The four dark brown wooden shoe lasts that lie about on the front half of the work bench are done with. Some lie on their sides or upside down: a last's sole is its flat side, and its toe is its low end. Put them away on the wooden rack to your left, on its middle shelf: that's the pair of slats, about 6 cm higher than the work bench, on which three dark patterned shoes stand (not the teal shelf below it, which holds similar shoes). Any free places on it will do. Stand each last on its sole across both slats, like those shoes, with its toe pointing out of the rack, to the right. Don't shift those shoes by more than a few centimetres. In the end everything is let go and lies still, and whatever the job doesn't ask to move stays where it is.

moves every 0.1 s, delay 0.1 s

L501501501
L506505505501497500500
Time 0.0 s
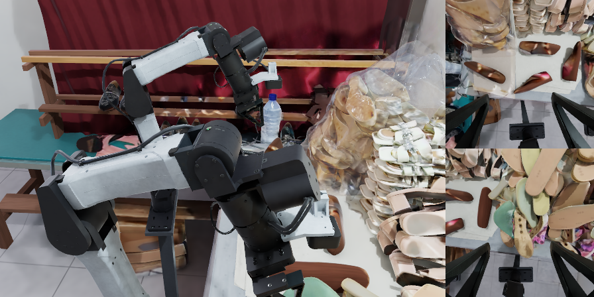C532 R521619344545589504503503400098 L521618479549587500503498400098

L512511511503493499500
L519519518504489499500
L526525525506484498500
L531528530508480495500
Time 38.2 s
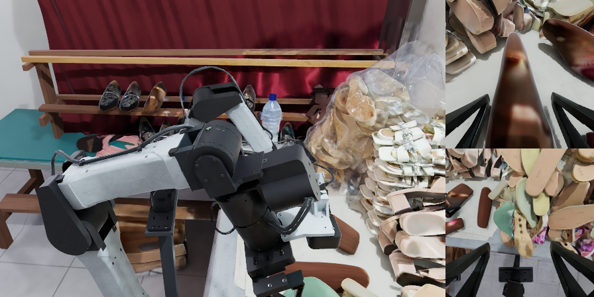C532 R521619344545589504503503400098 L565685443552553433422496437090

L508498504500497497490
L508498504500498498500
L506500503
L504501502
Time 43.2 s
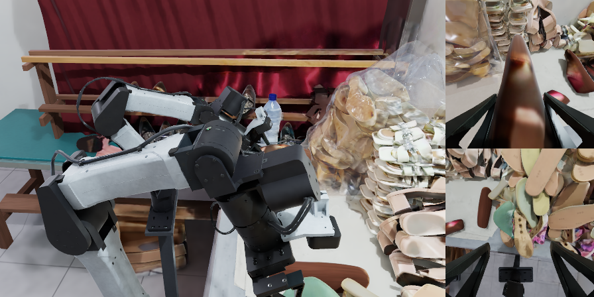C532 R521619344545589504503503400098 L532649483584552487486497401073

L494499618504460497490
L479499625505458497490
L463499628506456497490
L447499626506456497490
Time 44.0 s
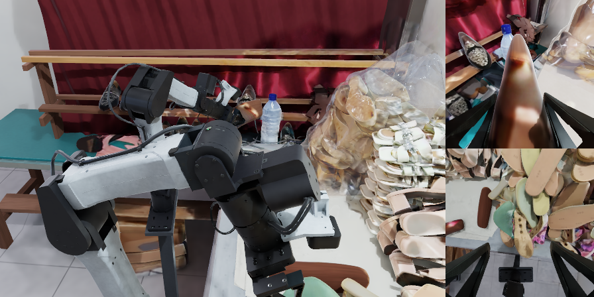C532 R521619344545589504503503400098 L500655559561551561571499429073

L396500576508461499490
L396500561508464500490
L401499548507467500490
L410498536507471501490
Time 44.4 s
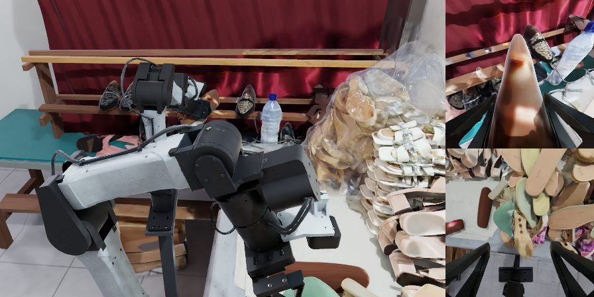C532 R521619344545589504503503400098 L471659577536549579591500458073

L423497527507476501490
L440496518506481502490
L460495512505487502490
L478493508505492502490
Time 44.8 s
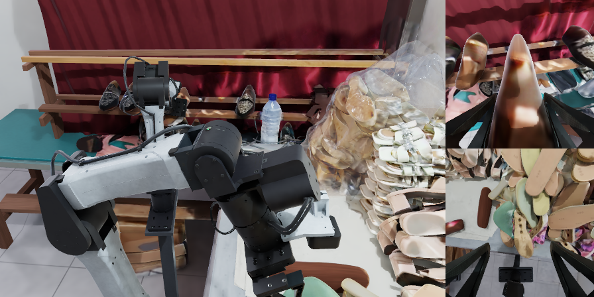C532 R521619344545589504503503400098 L446661585516547587598500482073

L489492506504495502490
L493493505504496502490
L493494504503496502490
L493495503503496502490
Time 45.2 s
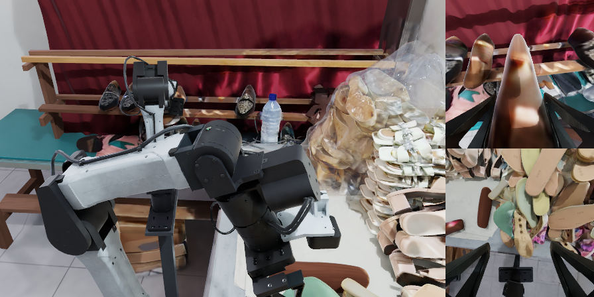C532 R521619344545589504503503400098 L445660585515546588599500483073

L493495503503496502490
L494495503503497502490
L496497502502498501490
L497499501
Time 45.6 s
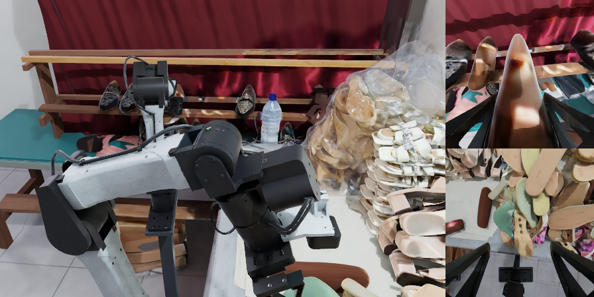C532 R521619344545589504503503400098 L444659586512544589599502486073

hold
L499502499
L500502499
L500502499
L500502499
L500502499
L500502499
L500502499
L500502499
L500502499
L500502499
L500502499
L500502499
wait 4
L499505514500499500490
L497509528500498500490
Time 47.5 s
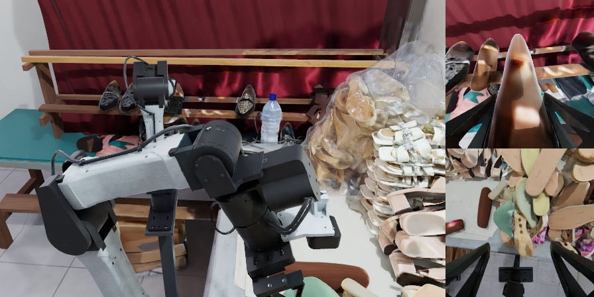C532 R521619344545589504503503400098 L443659587511543590599502487073

L496507532
L496500539504497500490
L496492543507497501490
L496490550508497501490
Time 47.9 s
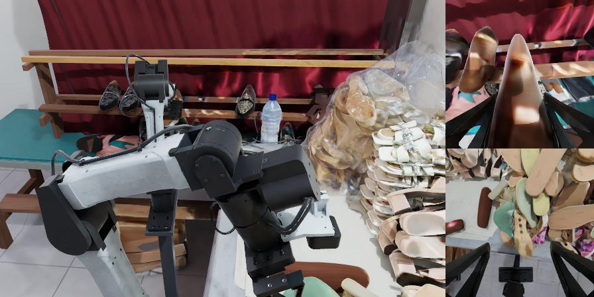C532 R521619344545589504503503400098 L441667595510547588599501489073

L497489538507497501490
L500490536506498501490
L503492538504498501490
L503492539504499501490
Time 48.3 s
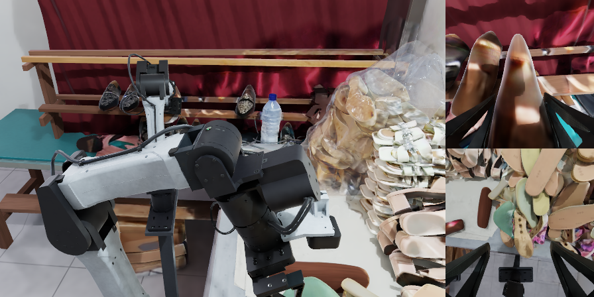C532 R521619344545589504503503400098 L439668606507544590600502492073

L505494540502499501490
L506496539499499501490
L506499538497499501490
L507502534495500500490
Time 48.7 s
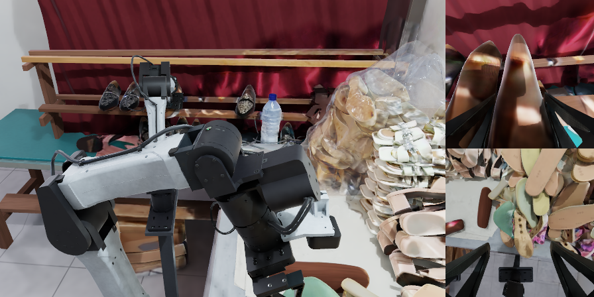C532 R521619344545589504503503400098 L439668620506541591600503493073

L507506523493500500490
L506508516492500500490
L505508508492500501490
L505506505494500501490
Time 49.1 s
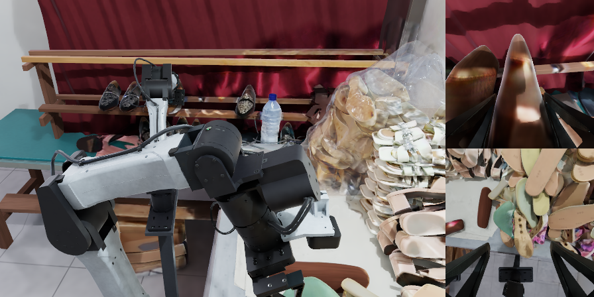C532 R521619344545589504503503400098 L440669628506544590600502492073

L505502502496500501490
L505499502
L505499502498500501518
L505499502498500501518
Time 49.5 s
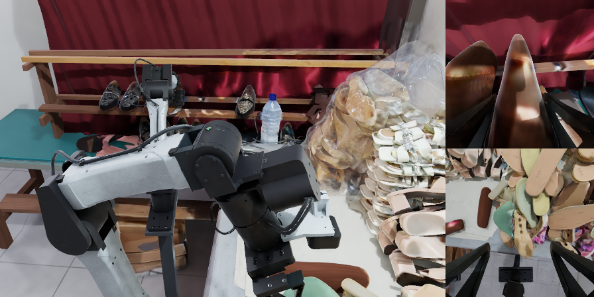C532 R521619344545589504503503400098 L440671629506546588600502493073

L505498502498500501516
L506510496494500501500
L505521492491500500500
L504522491491500500500
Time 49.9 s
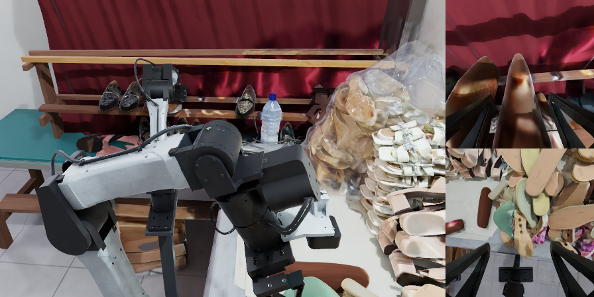C532 R521619344545589504503503400098 L441665632506541591600503492089

L499516481492500500500
L497510471494500500500
L495502459497500500500
L496484456
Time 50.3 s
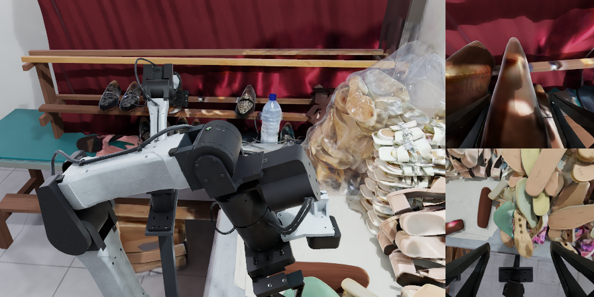C532 R521619344545589504503503400098 L442672624506549587600503492089

L496475465505500500500
L495472467507501499500
L494475465507501499500
L494481461505501499500
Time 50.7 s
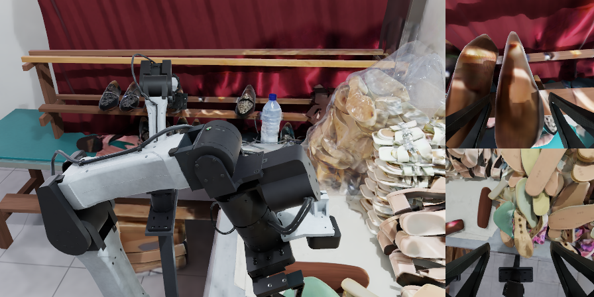C532 R521619344545589504503503400098 L441668613505548588600503493089

L494478460505501499505
L495474460506502500505
L496475463505502500500
L496467462505502500500
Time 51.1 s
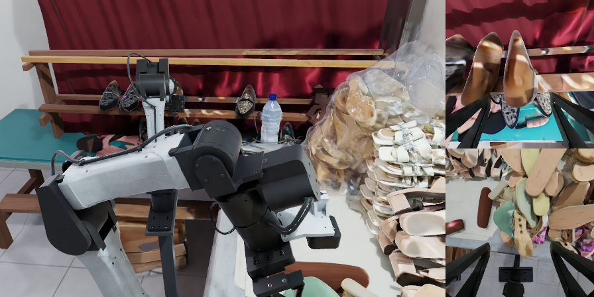C532 R521619344545589504503503400098 L439663598504546589600502494094

L497461461504502500500
L498460461502502500500
L498463462
L500483473497503499500
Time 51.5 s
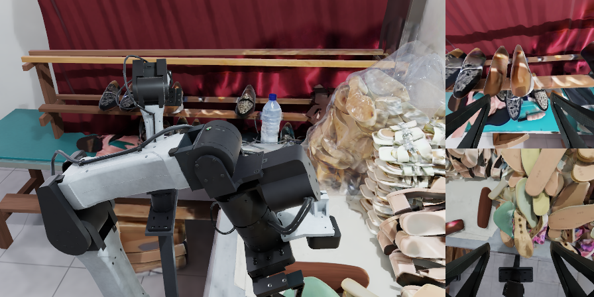C532 R521619344545589504503503400098 L438646589504538592600504495094

L501505482494503499500
L502518489493503499500
L502520491493502499500
L501516493495502499500
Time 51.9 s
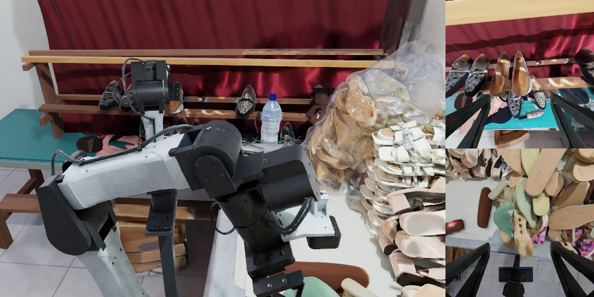C532 R521619344545589504503503400098 L438643586504539592600504494094

L501514494495502499500
L501511495496501499500
L500506497
L500503498
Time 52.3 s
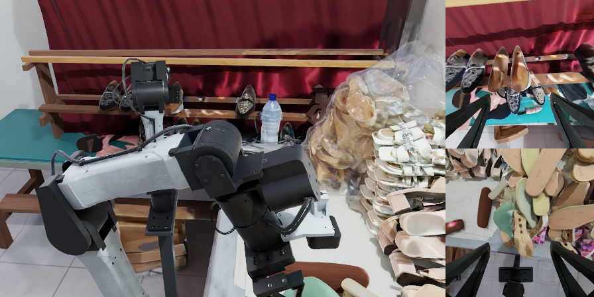C532 R521619344545589504503503400098 L438647584506543590600503493094

hold
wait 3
L503500501500501500500
L513503501498505502500
L528508501495510503500
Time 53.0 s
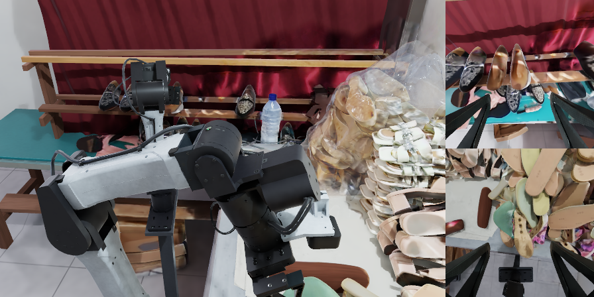C532 R521619344545589504503503400098 L438647584506544590600502492094

L546514499492517506500
L565517497489524508500
L578520492487529510500
L586521484485534512500
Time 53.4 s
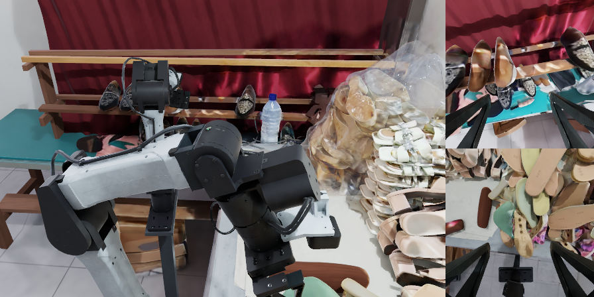C532 R521619344545589504503503400098 L455653582521554582595507471094

L593524471483539514500
L597527458482544516500
L598528442482548517500
L594528427481551518500
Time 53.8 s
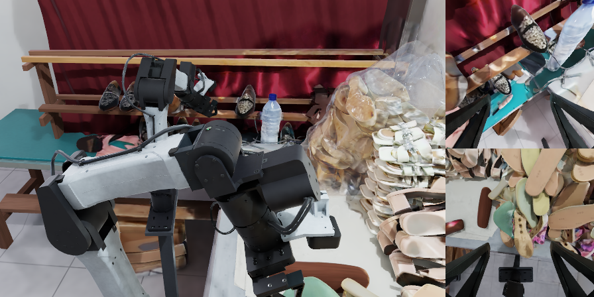C532 R521619344545589504503503400098 L483659574541567561576511437094

L587525413481554518500
L577521402481556517500
L565517393482557517500
L551512386481557516500
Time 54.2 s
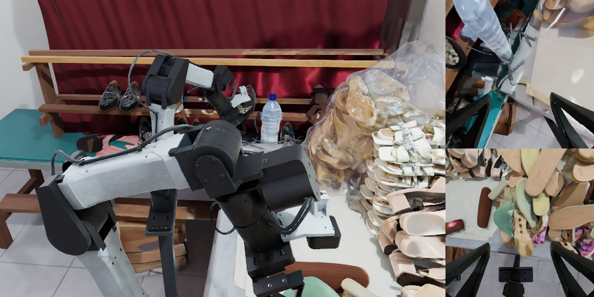C532 R521619344545589504503503400098 L514665549552583522528508404094

L537507383482556515500
L523501384481554515500
L509496388482551514500
L499492395482548513500
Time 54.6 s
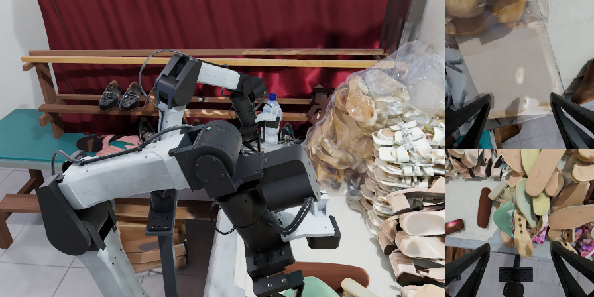C532 R521619344545589504503503400098 L530667515540590481469494405094

L490489404482543513500
L484486414483538513500
L481485427484533512500
L479485439486527511500
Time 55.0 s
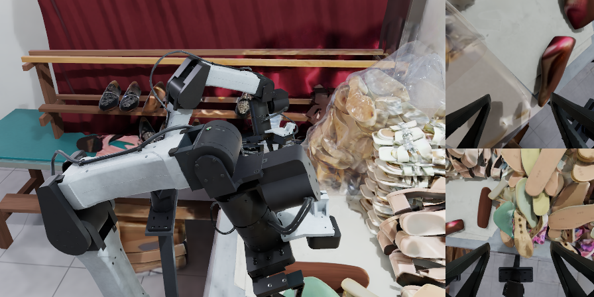C532 R521619344545589504503503400098 L532664487517589457432480430094

L480486453488521510500
L482489467490514508500
L486492480492508507500
L490494487494504506500
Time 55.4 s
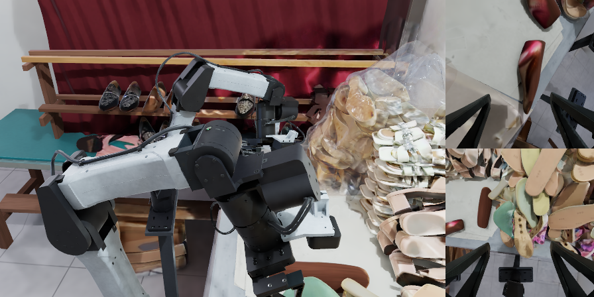C532 R521619344545589504503503400098 L528662475503586449420472448094

L492495490495502505500
L494495491495501505500
L494495492495500505500
L494495491495500505500
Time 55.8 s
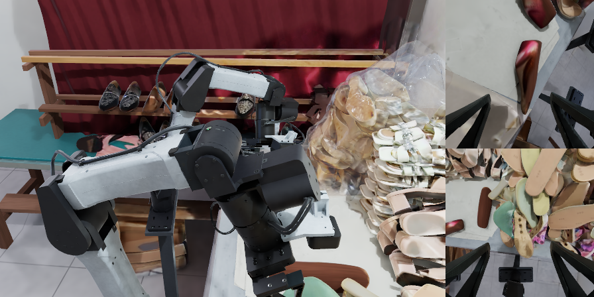C532 R521619344545589504503503400098 L528661474501585448419470450094

L495496493496500504500
L495497494497500503500
L497498496
L499499498
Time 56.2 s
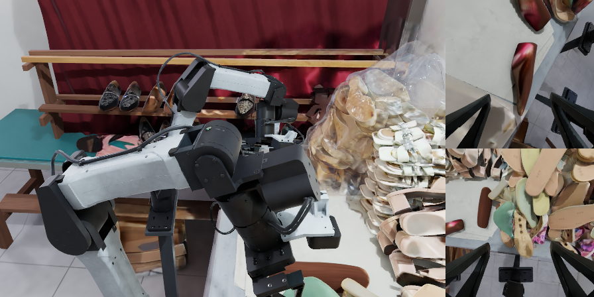C532 R521619344545589504503503400098 L526660472498583445420466451094

hold
hold
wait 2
L499511498499502505500
L497522495497503511500
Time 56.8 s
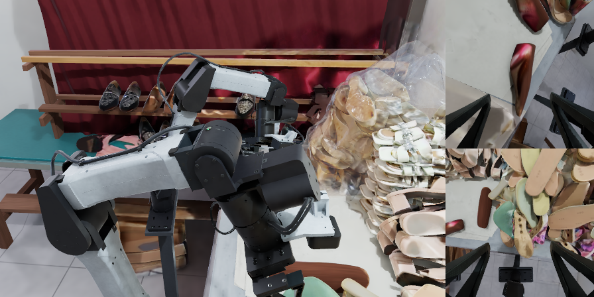C532 R521619344545589504503503400098 L526660472497583444420464451094

L495533492495504517500
L492538491495504520500
L491537490495504520500
L490534490495504519500
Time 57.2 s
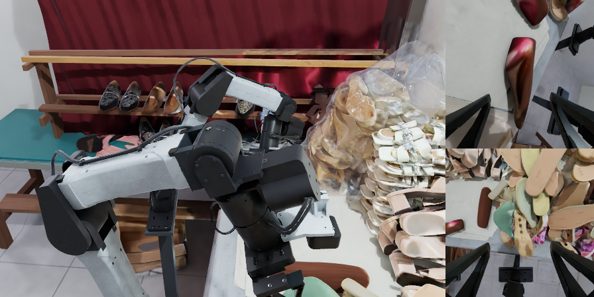C532 R521619344545589504503503400098 L525673468479576439427446458094

L489528489497503514500
L488524489499502510500
L487519488500501506500
L488519488501500503500
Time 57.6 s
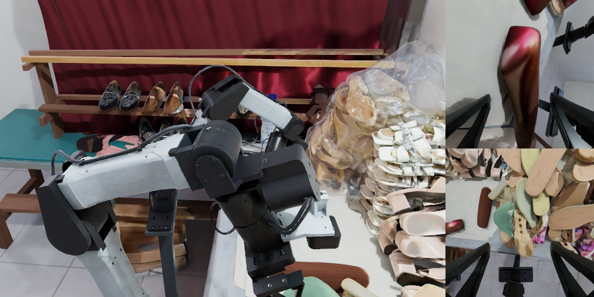C532 R521619344545589504503503400098 L522681464468571437433436462094

L492515493
L497509497
L500504500501499500483
L499502500501499500483
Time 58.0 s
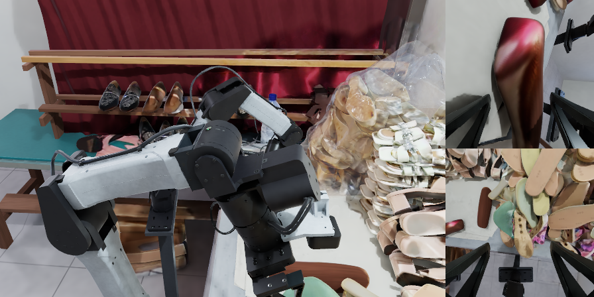C532 R521619344545589504503503400098 L521684462467571437433436462086

L498502500501499501491
L498502500
L497501500
L497501500
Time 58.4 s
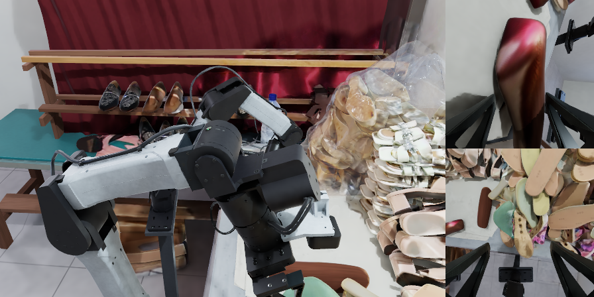C532 R521619344545589504503503400098 L521684462467571437434436462078

L498500500500500500460
L499500501500500500460
L502501502501500498460
L502501502501500498460
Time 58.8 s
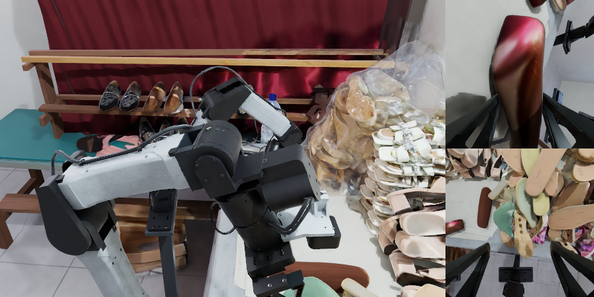C532 R521619344545589504503503400098 L520684462466570437435434462065

L502501502501500498460
L504489503503498495490
L506478504505495491490
L509473505508492486490
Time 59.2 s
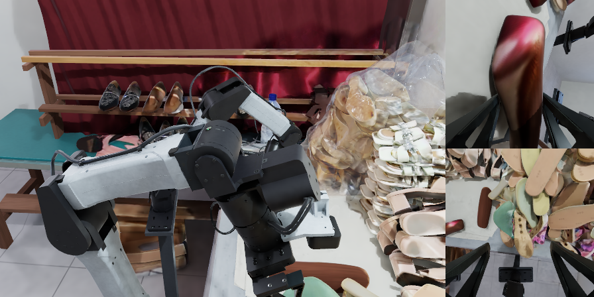C532 R521619344545589504503503400098 L520684462468571437434436461065

L509468504509489483490
L507471503509486483490
L507478503509485483490
L510486505510484482490
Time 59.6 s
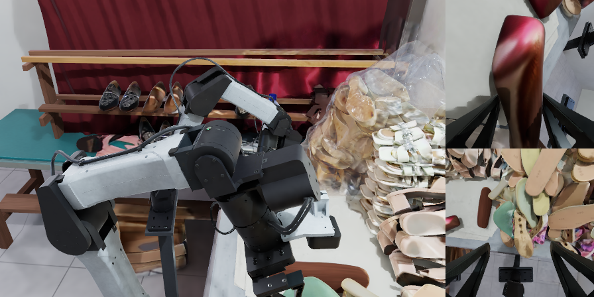C532 R521619344545589504503503400098 L522677463490583445428456447065

L514490506510484481490
L518490507511484479490
L522489507512484478490
L525488508514484477490
